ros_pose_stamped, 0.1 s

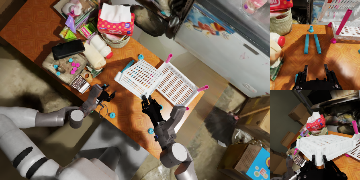R 439 45 342, 47 80 -37, 55 -60 -59, 22. L 383 234 107, 83 -10 -55, -6 -99 9, 46. Camera 346 38 1150, 11 8 -99, 60 -80 0
right_pose: {position: {x: 0.4392, y: 0.0449, z: 0.3416}, orientation: {x: -0.816, y: -0.145, z: -0.364, w: 0.425}}
right_gripper: {position: 0.0215}
left_pose: {position: {x: 0.3826, y: 0.2341, z: 0.1067}, orientation: {x: 0.881, y: -0.005, z: 0.470, w: 0.056}}
left_gripper: {position: 0.0462}

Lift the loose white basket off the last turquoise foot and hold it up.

right_pose: {position: {x: 0.4359, y: 0.0157, z: 0.3448}, orientation: {x: -0.802, y: -0.082, z: -0.347, w: 0.480}}
right_gripper: {position: 0.0000}
left_pose: {position: {x: 0.3826, y: 0.2341, z: 0.1066}, orientation: {x: 0.881, y: -0.004, z: 0.470, w: 0.056}}
left_gripper: {position: 0.0472}
